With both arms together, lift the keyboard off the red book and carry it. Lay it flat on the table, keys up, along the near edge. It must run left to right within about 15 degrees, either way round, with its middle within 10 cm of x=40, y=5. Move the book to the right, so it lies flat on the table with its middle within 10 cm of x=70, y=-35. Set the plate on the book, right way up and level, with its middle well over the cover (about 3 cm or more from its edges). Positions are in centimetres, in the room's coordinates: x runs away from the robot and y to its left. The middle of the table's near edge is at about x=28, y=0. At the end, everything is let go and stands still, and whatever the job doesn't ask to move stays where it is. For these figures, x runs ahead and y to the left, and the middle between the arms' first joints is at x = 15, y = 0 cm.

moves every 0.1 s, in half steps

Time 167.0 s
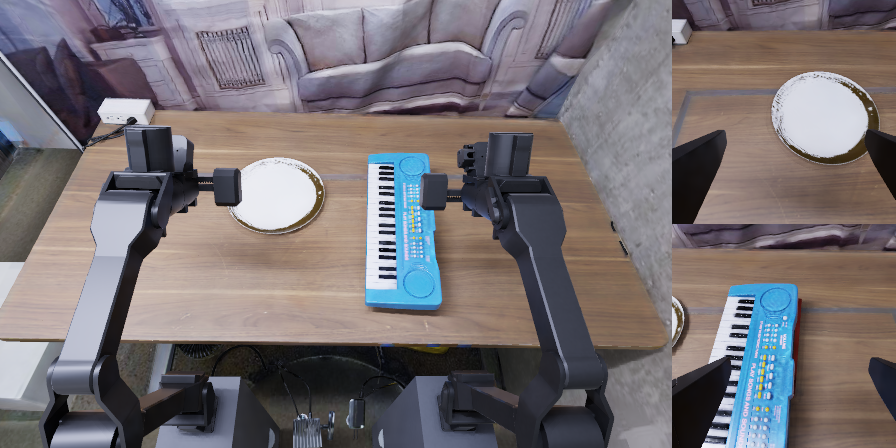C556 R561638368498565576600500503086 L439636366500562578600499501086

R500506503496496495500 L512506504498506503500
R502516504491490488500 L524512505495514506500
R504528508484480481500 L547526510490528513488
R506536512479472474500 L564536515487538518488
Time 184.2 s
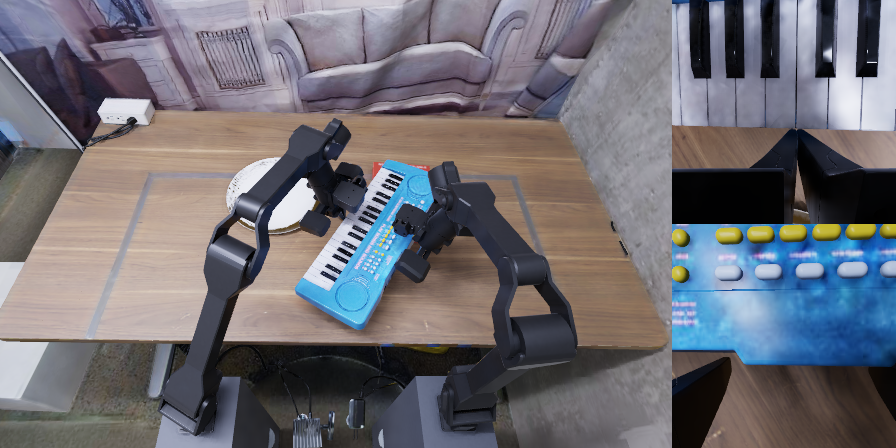C556 R544685354474596511552504585086 L507684378534594497451515414000

R472492487505510504500 L510494480498518496500
R471492488505510504500 L508494479498518496500
R471492488504512505500 L508494479499518494500
R471490486504512505500 L507496480498518493500
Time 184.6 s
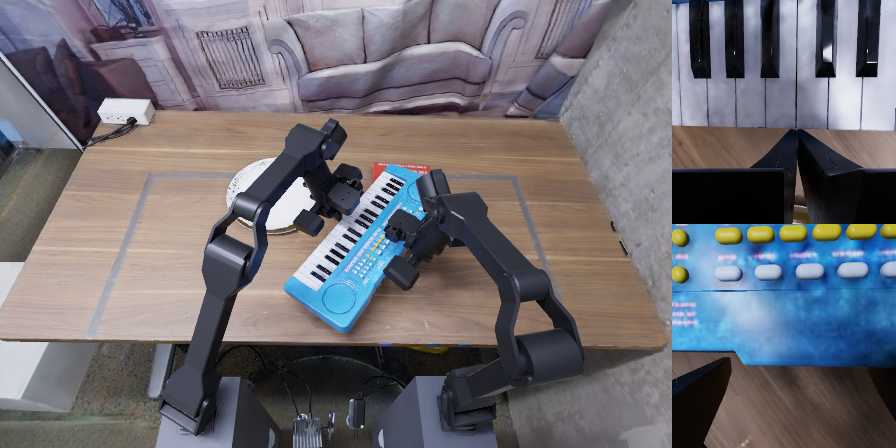C556 R540685350476596514559504580086 L505684377534594494443515419000

R470492487505512504500 L508496479496518495500
R473490490505512504500 L509494482499518494500
R472490491505512504500 L507494480501518496500
R473490490505512504500 L506496479499518494500
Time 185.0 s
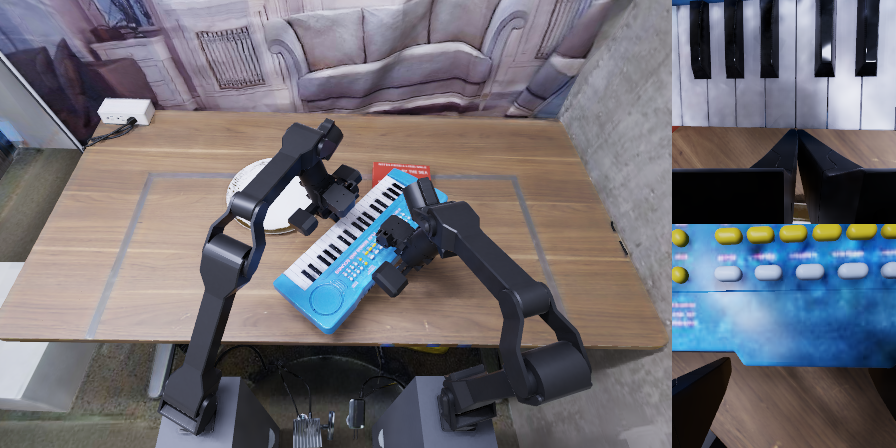C556 R536685346478596516566503575086 L503684376534594492436517425000

R470490490506512502500 L506496479499518494500
R470490493506512502500 L507498478498518496500
R472490494505512504500 L508496479500516497500
R472488494506512505500 L508494479501516496500
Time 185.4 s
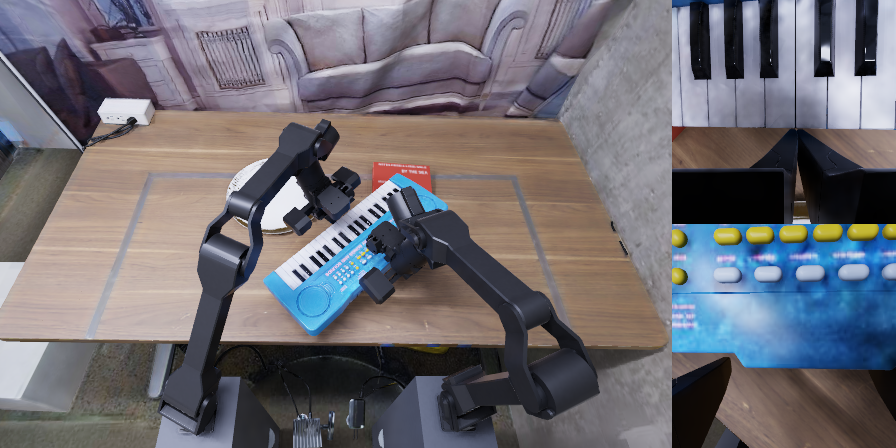C556 R532685342480596518573502569086 L502684374533594490429518432000

R470488493506514505500 L507496478501518496500
R470490493508514503500 L507496478499518494500
R472490494508514503500 L506496479499516494500
R474488495508512503500 L507496478498516496500
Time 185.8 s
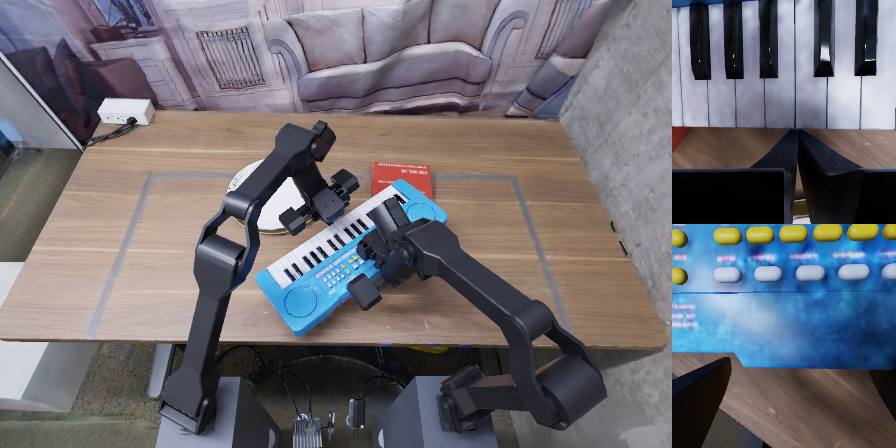C556 R527685338483596521579501562086 L500684373533594489423520439000

R474486495506512505500 L505496476498516496500
R472488494506514505500 L504498478501516496500
R471488496509516504500 L504498475501518496500
R471490496508514503500 L504498478499518494500
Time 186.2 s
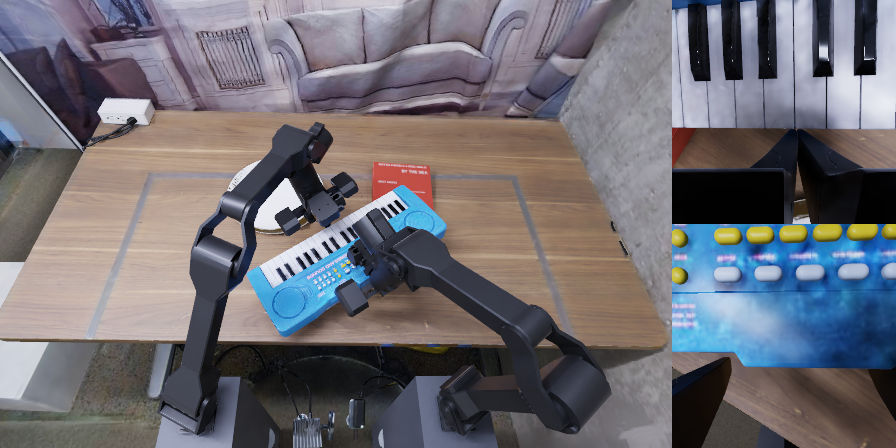C556 R522686334485596523584500555086 L498684371533594488418522447000

R471488498508514503500 L506496479498516496500
R474488498508514503500 L504496478498516496500
R471486498509516504500 L505498476498516496500
R470486497509514504500 L504498475500516497500
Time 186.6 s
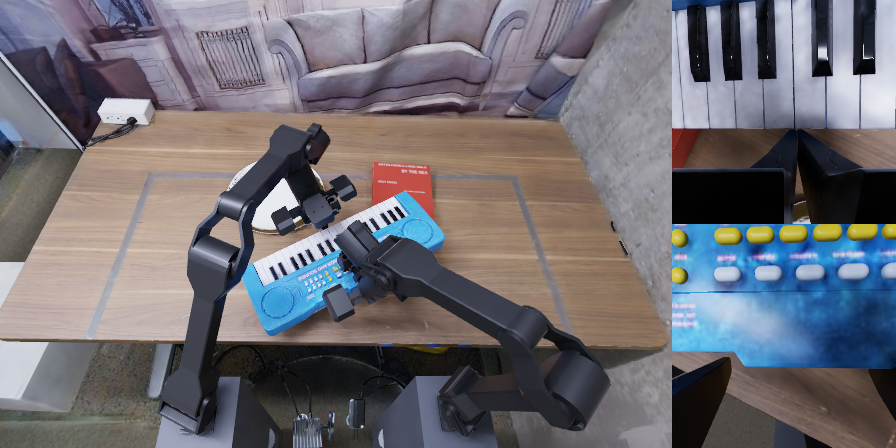C556 R517686331487596526588499547086 L497683370533593486414524455000

R471488498509516504500 L502496477500516497500
R473486502509514504500 L502500477498516496500
R472486501509514504500 L504500478498516496500
R472486501509516504500 L504500475498516496500
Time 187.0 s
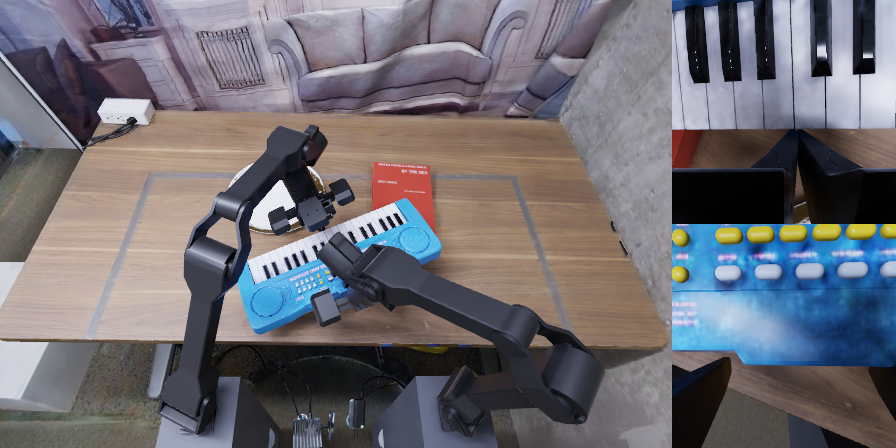C556 R512686328489595529592498540086 L496683368532594485410525464000

R471486498509516504500 L504498475498516496500
R470486500509516504500 L502500474498516496500
R473486502509514504500 L502498477497514498500
R473488502508516503500 L502498477497516498500
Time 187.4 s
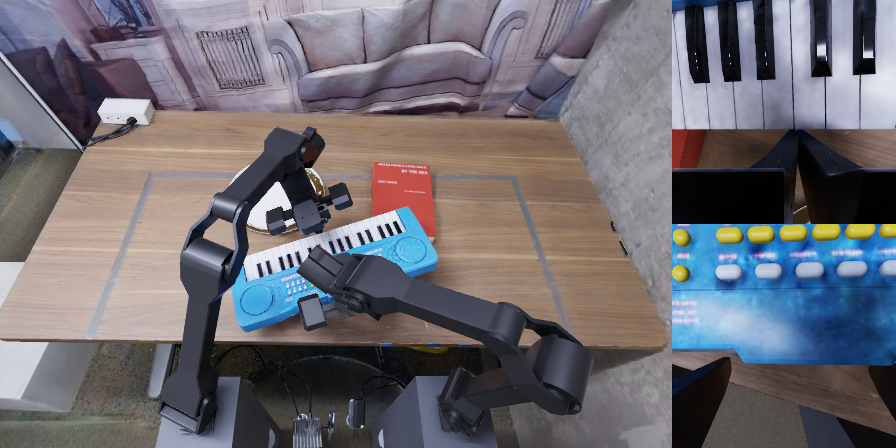C556 R507686325492595531595498531086 L494683366532593484408527472000

R472486501509516502500 L504496475498516496500
R472488501510518503500 L502500471498516496500
R472488501510516503500 L500500473498516496500
R475488504509516504500 L501500476497516498500
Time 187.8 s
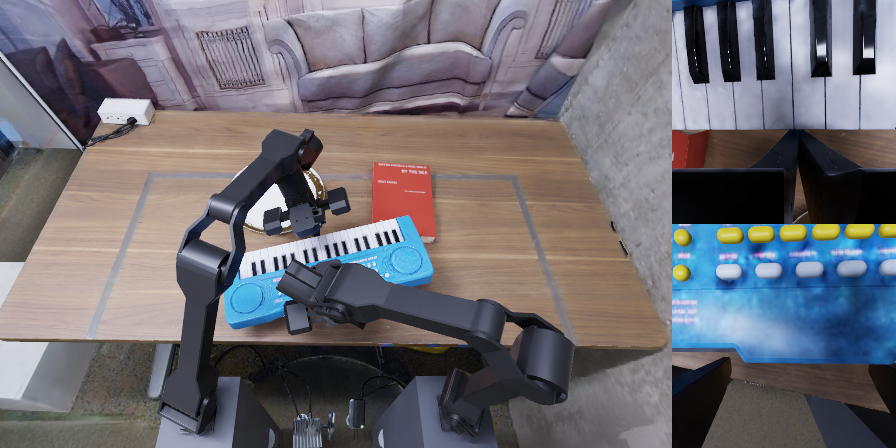C556 R502686322496594533597497522086 L493683364531593483406528482000

R476492505508516503500 L501504476496514499500
R475498504508514503500 L501510476496514499500
R475502504509516502500 L500514473493516500500
R476502505509516502500 L498514473493516500500
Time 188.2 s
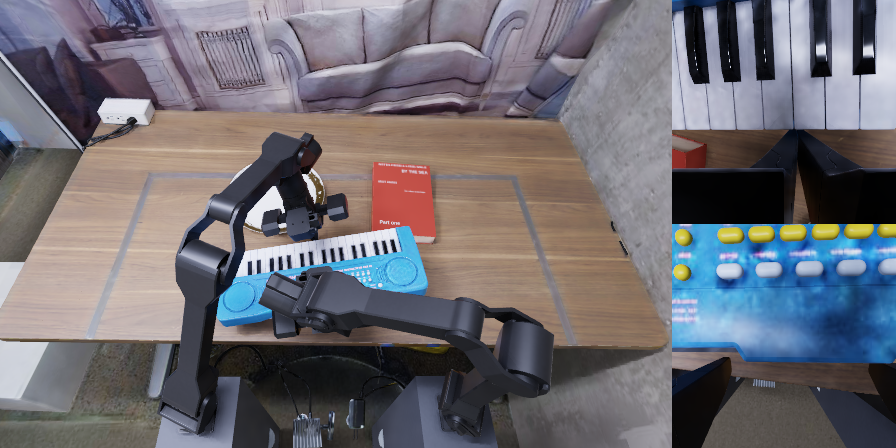C556 R497687319498594535599497514086 L492685362530593480405529490000

R475502504508516503500 L498514473494516498500
R484498508508510503500 L500510477493512500500
R492504514506506502500 L503514482493506500500
R498512519507504500500 L505522486492502501500
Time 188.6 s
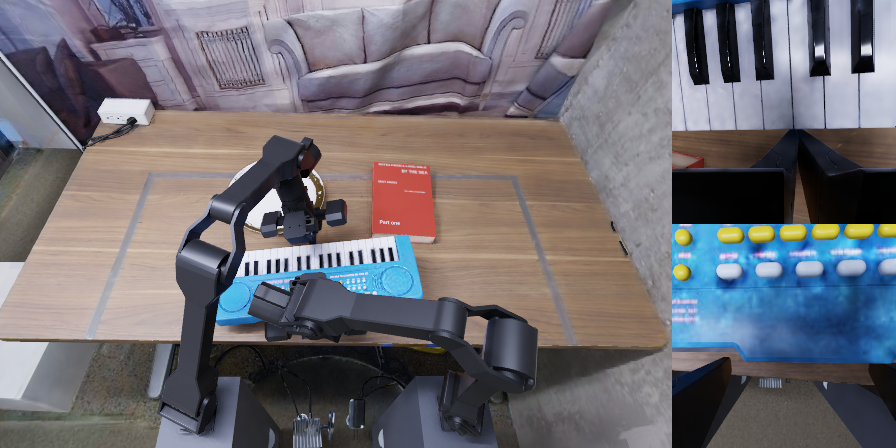C556 R495690318500594535600497509086 L492687361529593477404529496000

R501518518507504500500 L504526485492502501500
R501514518506504502500 L504524485492502501500
R501510518506504502500 L504520485492504501500
R500508517507504500500 L504520485493502502500
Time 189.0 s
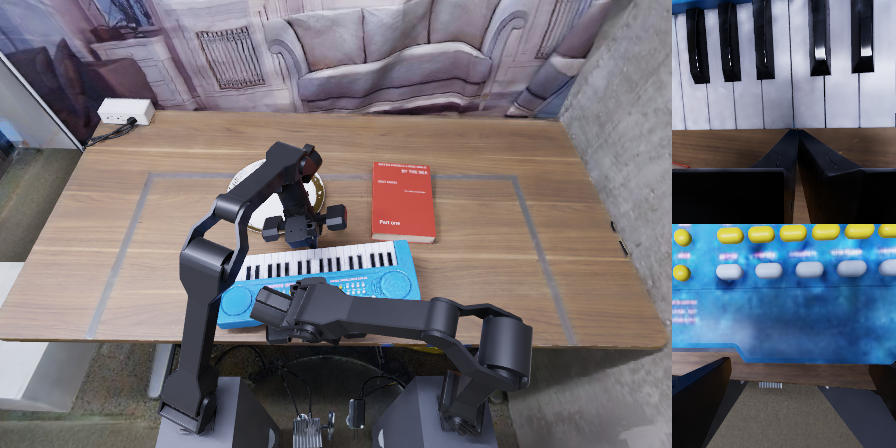C556 R495695317500594534600497509086 L492692361528593475404528496000

R500508517507502500500 L504518485493502502500
R500506517506502502500 L502516484492502501500
R501504518506504502500 L504514485492502501500
R501502518507504500500 L504514485493502502500
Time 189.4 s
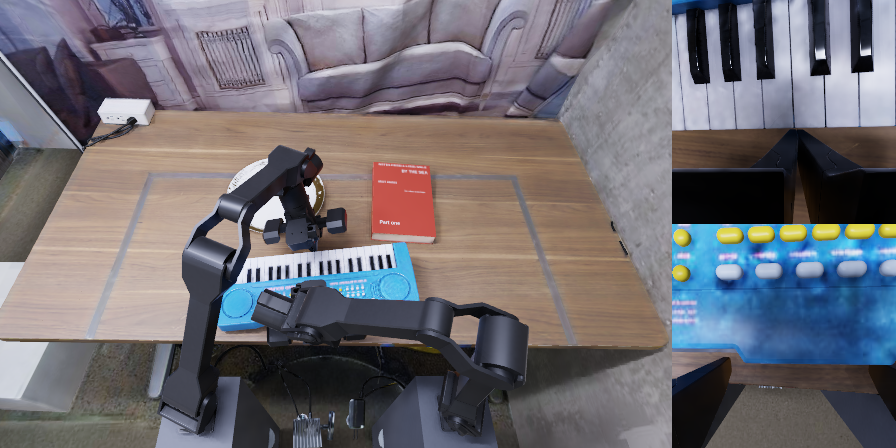C556 R495698317500594534600497509086 L492695361527593474404527496000

R501502518507504500500 L504512485494504501500
R501502516507502500500 L502512484492502501500
R501500516506502502500 L504508485493502500500
R501498518506504502500 L504508485492502501500
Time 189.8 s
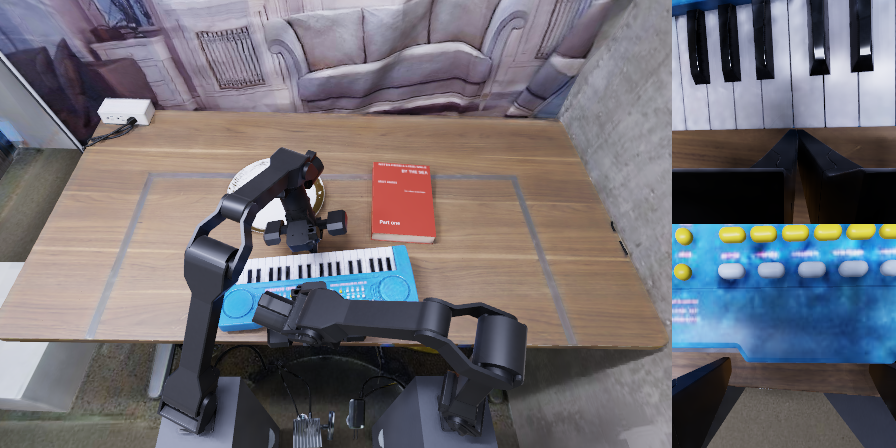C556 R495699317499594534600498509086 L492697361527593474404526496000

R502500517506504499500 L502508484493502502500
R502502517506504499500 L501510486493502502500
R502502517506504499500 L502510484493502502500
R501502518506502499500 L502510484493502502500
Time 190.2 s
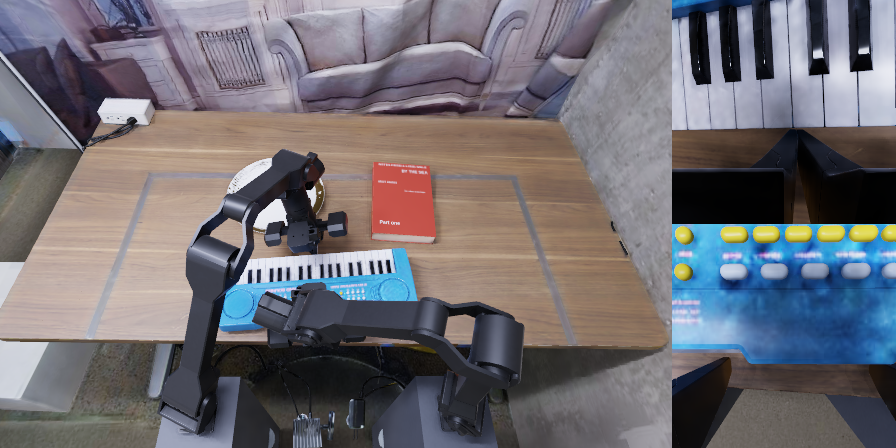C556 R495701317500594533600497509086 L492698361526593473403526496000

R501502518506502499500 L504512485493502502500
R501502518506504502500 L502512484492500501500
R501502518506504502500 L503512482492502501500
R501504518506504499500 L502512484490502503500
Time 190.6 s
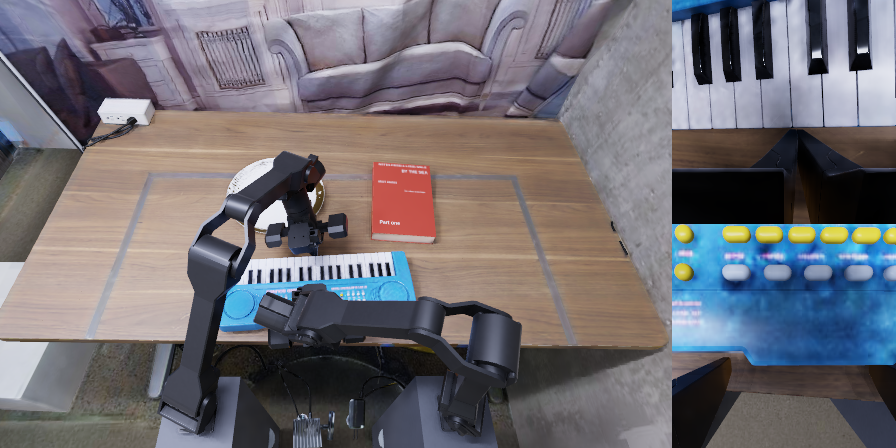C556 R495702317499595533600498509086 L492700361525593472403525496000

R501498518506504499500 L502508484493502502500
R501492518507504500500 L501504486494502501500
R502494517507502500500 L502502484494502501500
R502494517507502500500 L502502484492502501500
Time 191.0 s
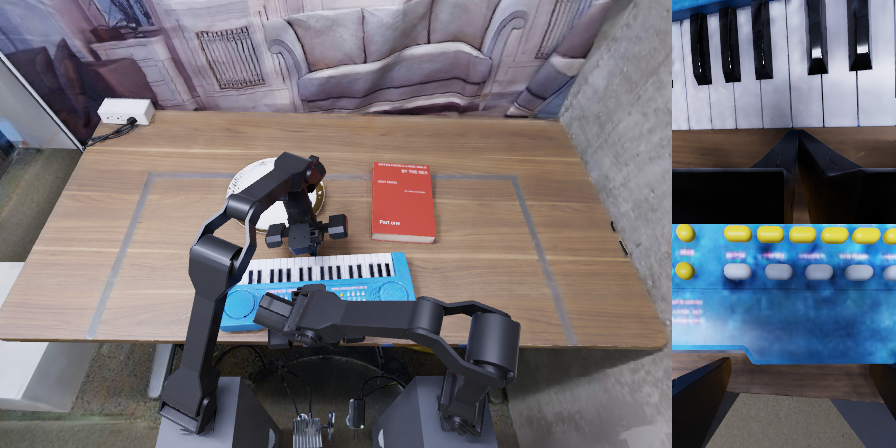C556 R495703317500594533600497509086 L492701361524593472403524496000

R504496518507504500500 L501500486493500500500
R504496518506504499500 L502502484494500501500
R502494517506504499500 L503502482494502501500
R502494517507504500500 L502502484494502501500
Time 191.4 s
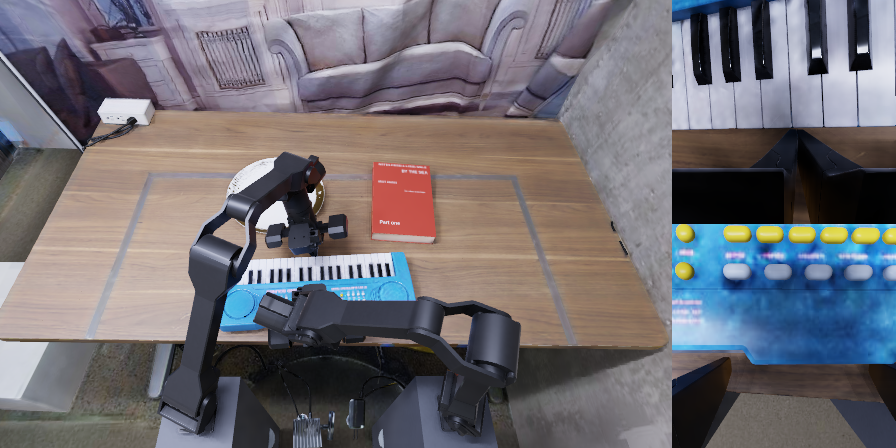C556 R495703317499595533600498509086 L492700361525593472403525496000

R501494518507504500500 L502502484494502501500
R502494517507504500500 L502502484493500502500
R504494518506504499500 L502502484493502502500
R504496518506504499500 L502502484493502500500
